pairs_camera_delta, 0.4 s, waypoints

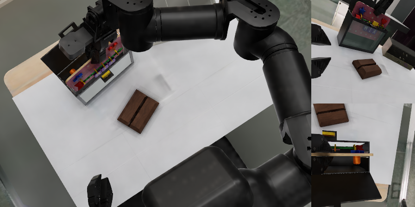R -177 -131 1157, -23 35 91, -68 -73 11, 6. L -161 227 1186, -4 -81 58, 57 46 68, 25. Camera 1338, 0 -16 -99

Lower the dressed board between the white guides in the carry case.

R: position x=+1 y=+7 z=+35 rotation rx=-0.2 ry=+0.2 rz=-0.1 grip=-6 | L: position x=-1 y=-1 z=+0 rotation rx=-0.1 ry=+0.0 rz=+0.1 grip=-1
